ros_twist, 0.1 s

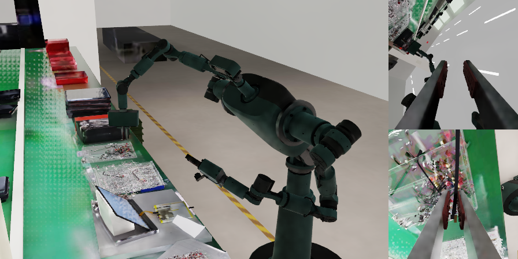R 614 -724 83, 0 0 -100, -88 48 0, 8. L 578 -5 240, 51 -80 33, 51 59 63, 20. Base. Camera 1192 1278 875, -41 -84 -34, -90 44 0

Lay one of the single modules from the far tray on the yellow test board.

right_twist: {linear: {x: 0.193, y: 0.258, z: 0.054}, angular: {x: 0.29, y: -0.33, z: 0.67}}
right_gripper: {position: 0.003}
left_twist: {linear: {x: 0.000, y: 0.000, z: 0.000}, angular: {x: 0.00, y: 0.00, z: 0.00}}
left_gripper: {position: 0.021}
cmd_vel: {linear: {x: 0.000, y: 0.000}, angular: {z: -0.01}}
